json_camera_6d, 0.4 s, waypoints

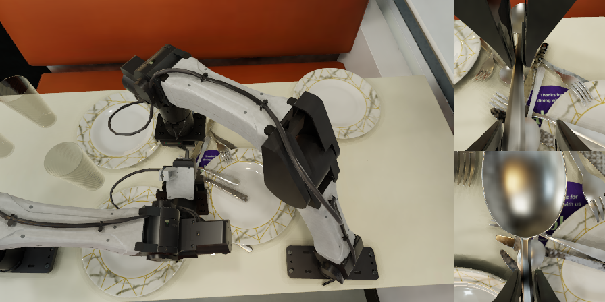R -93 -13 639, 2 45 89, 100 1 -3, 11. L -86 55 622, 4 -61 79, 100 0 -5, 39. Camera 688, -2 -44 -90
{"right": {"position": [-0.093, -0.013, 0.639], "rotation": [0.025, -0.894, 0.448, 0.999, 0.012, -0.032], "gripper": 0.011}, "left": {"position": [-0.086, 0.055, 0.622], "rotation": [-0.029, -0.791, -0.611, 0.999, 0.001, -0.047], "gripper": 0.039}}

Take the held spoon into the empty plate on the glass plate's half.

{"right": {"position": [-0.094, -0.013, 0.639], "rotation": [0.023, -0.895, 0.445, 1.000, 0.013, -0.026], "gripper": 0.000}, "left": {"position": [-0.094, 0.046, 0.627], "rotation": [0.012, -0.784, -0.621, 0.999, 0.030, -0.019], "gripper": 0.037}}
